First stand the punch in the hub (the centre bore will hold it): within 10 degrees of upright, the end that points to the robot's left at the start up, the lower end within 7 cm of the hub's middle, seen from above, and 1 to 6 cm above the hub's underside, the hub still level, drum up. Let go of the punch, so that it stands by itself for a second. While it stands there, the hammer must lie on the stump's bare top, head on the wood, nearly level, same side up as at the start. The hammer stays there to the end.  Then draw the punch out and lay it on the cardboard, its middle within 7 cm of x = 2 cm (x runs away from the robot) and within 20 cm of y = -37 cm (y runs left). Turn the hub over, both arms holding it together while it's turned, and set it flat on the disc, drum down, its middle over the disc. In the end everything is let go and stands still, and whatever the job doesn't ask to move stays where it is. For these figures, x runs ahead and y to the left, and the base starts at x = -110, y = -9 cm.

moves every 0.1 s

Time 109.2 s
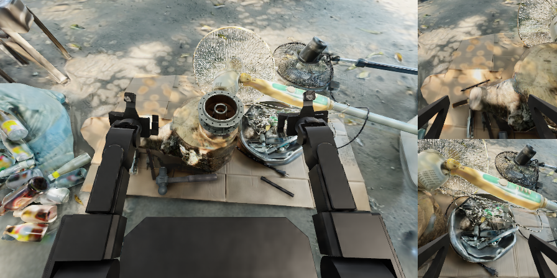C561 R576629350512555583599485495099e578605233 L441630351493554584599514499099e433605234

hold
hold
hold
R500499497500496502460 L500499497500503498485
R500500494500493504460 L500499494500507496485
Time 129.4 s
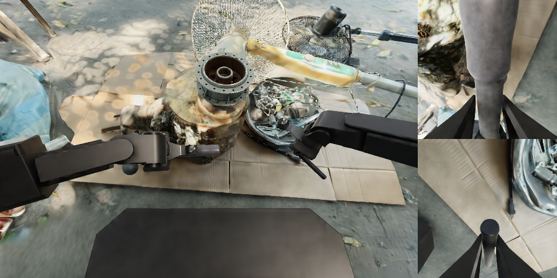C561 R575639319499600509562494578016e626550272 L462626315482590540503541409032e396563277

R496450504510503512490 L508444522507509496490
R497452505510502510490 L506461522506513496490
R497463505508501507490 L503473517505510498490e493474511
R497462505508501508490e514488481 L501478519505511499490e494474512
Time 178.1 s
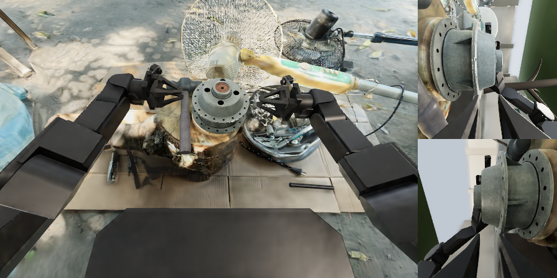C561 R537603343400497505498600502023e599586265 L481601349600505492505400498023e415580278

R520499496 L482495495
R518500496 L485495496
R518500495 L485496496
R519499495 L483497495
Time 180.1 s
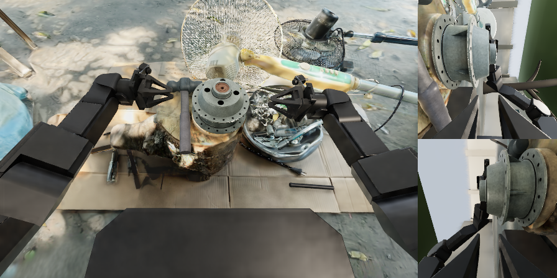C561 R544601340400498506498600501023e603586261 L475598346600504493504400498023e410580274

hold
hold
hold
hold
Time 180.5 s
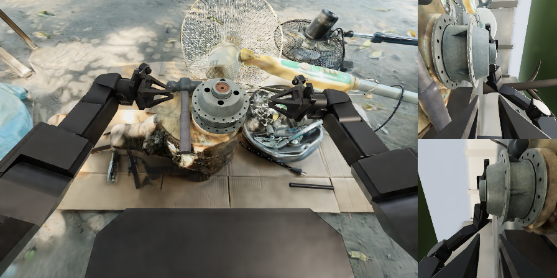C561 R544601340400498506498600501023e603586261 L475598346600504493504400498023e410580274

hold
hold
hold
hold
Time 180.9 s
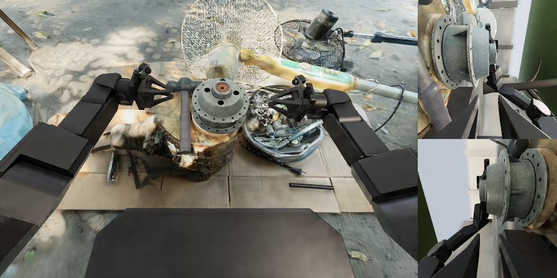C561 R544601340400498506498600501023e603586261 L475598347600504493504400498023e410580274

done
